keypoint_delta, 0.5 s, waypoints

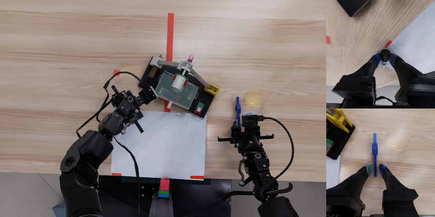R 246 1189 41, -4 80 60, 100 1 6, 16. L -112 1197 71, -7 100 -4, 55 0 -84, 22. Camera 1209, 0 100 7, 100 0 0

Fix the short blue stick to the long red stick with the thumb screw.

R500506504515499502484499500 L499501499489499520513499483
